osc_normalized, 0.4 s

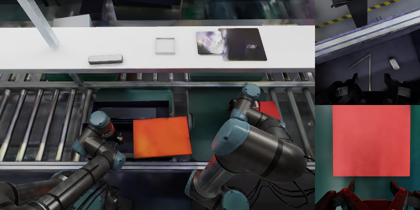R 469 -413 37, 0 0 -100, -100 -5 0, 86. L 320 262 63, 0 0 -100, 32 95 0, 69. Camera -6 0 1153, 45 2 -89, 1 -100 -2

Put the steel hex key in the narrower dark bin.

[0.000, 0.000, 0.000, 0.000, 0.000, 0.000, -0.97, -0.001, 0.000, -0.119, -0.003, 0.005, -0.003, -0.43]
